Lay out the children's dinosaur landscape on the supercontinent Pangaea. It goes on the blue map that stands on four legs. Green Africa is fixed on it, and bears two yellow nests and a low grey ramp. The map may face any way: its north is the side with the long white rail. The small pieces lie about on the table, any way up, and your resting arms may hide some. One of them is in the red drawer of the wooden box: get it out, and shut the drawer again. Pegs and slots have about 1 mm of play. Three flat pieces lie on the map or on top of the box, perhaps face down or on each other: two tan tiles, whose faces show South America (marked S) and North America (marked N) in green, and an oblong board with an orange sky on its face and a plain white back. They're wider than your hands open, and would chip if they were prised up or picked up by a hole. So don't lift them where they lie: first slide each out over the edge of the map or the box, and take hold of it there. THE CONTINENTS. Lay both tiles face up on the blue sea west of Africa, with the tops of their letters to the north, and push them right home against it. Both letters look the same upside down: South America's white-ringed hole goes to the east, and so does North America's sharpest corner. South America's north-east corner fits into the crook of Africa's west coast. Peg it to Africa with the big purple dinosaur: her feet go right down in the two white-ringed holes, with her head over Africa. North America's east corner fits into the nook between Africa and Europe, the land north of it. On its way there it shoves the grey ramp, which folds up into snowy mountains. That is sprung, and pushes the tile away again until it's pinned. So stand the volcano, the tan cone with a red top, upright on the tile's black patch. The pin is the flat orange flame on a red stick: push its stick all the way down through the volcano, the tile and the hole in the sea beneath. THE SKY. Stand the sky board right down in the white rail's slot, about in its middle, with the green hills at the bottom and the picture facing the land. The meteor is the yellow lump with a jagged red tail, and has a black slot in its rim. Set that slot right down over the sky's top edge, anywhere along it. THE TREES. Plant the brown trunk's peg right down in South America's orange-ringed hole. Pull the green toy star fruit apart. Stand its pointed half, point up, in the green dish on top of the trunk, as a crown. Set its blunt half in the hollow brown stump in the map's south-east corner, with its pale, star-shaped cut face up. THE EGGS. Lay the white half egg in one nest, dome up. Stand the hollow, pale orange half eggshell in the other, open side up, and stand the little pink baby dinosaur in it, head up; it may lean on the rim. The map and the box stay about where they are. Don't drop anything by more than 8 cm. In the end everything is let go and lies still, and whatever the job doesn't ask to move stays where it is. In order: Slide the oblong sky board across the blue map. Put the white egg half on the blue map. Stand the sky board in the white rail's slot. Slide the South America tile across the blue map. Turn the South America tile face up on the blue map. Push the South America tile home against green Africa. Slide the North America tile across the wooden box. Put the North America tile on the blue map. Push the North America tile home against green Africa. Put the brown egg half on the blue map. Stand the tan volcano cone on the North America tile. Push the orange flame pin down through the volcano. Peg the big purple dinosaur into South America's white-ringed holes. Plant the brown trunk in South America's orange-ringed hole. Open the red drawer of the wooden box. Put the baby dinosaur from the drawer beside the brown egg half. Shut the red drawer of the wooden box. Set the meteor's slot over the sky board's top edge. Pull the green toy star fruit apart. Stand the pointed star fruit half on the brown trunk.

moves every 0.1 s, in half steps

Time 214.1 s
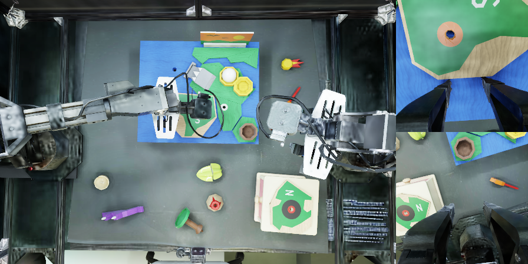C587 R548647255480598503526503596033 L474694273497600500499500400035

L511498509
L507498507
L503498506
L504496504
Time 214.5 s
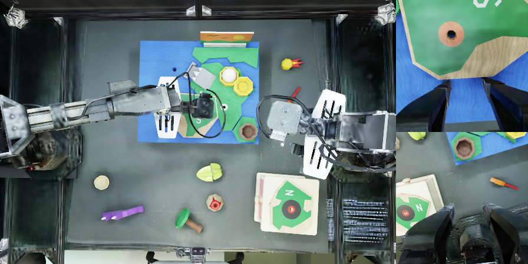C587 R548647255480598503526503596033 L475694273496600500499500400035

L503498506
L503496506
L503496506
L503496506
L504496504
L503498503
hold
R496506487497508500500 L500494503
R493512473493518498500 L497490503
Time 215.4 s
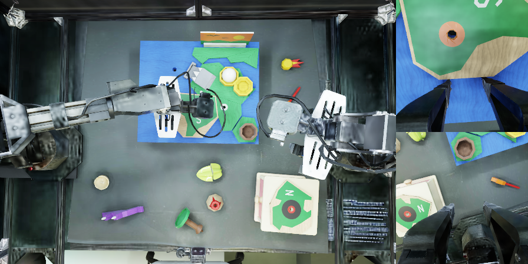C587 R548647254480598502530504595033 L475694274496600500499500400035

R489524452489528497500 L494484503
R488532439487534493500 L493480501
R488538431486536491500 L492476500
R491538428487538490500 L489476497
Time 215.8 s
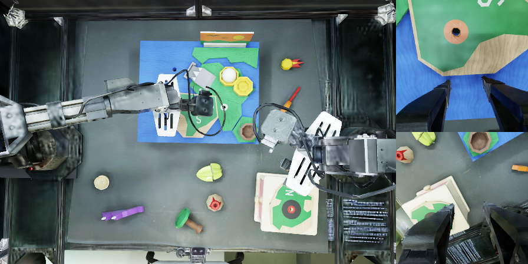C587 R545651244482598499551510585033 L475692274498600500500500400035

R494538428489538491500 L486476497
R498538426490538490500 L486476497
R504540427492538489500 L486472497
R508540428492540489500 L486470497
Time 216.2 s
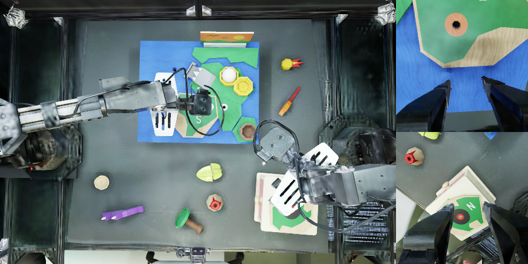C587 R544656233486599496570513570033 L474689274498600500500500400035

R511540428492540489500 L487468496
R514540428493540487500 L486468494
R518540430494540489500 L486470494
R524540430496540487500 L485470496
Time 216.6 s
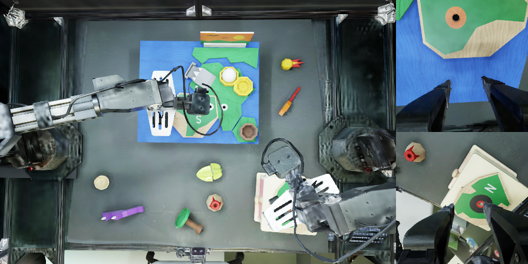C587 R546663218491599494589511545033 L473684274498600500500500400035

R528540431497540489500 L487470496
R529542432499540487500 L487472496
R533542434500540489500 L490474496
R536544437502540487500 L490474496
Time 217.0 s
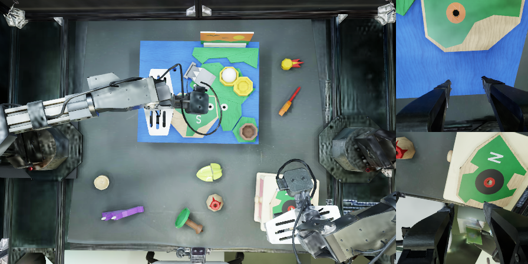C587 R550669206495600494598506518033 L472681274498600500500500400035

R539544445502536490500 L490476496
R536542457503530492500 L490478496
R530538465504524493500 L490482496
R521526479503516494500 L492486494
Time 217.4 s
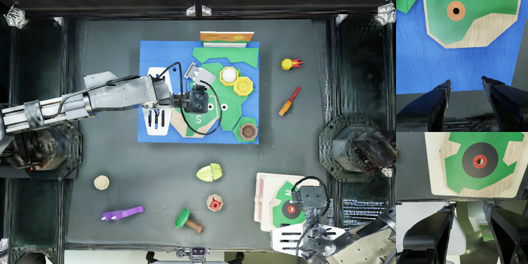C587 R555674198498600494600502500033 L472678275498600500500500400035

R516526490503508497500 L492488494
R513528496503506497500 L492488494
R514530497503504497500 L492488494
R514526497503504497500 L493488496
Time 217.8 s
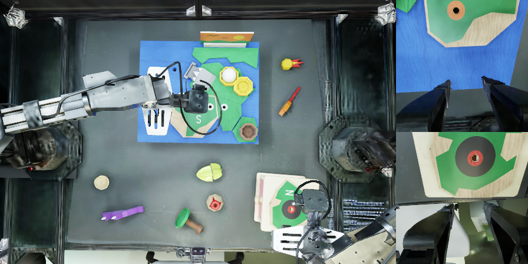C587 R557678196499600494600501495033 L472677275498600500500500400035

R513524499 L492490494
R511522500503504497500 L492490494
R511524500503504497500 L492490494
R511522500 L492488494
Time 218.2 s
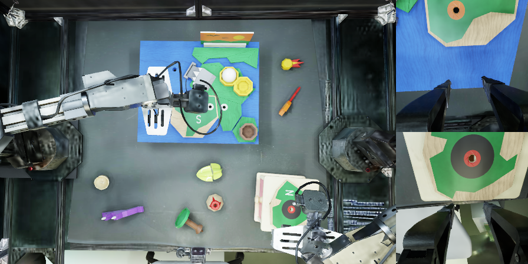C587 R557681195499600495600501492033 L472677275498600500500500400035

R510516502 L492492494
R508510503 L492492494
R507508504 L493492496
R507508504 L493492496
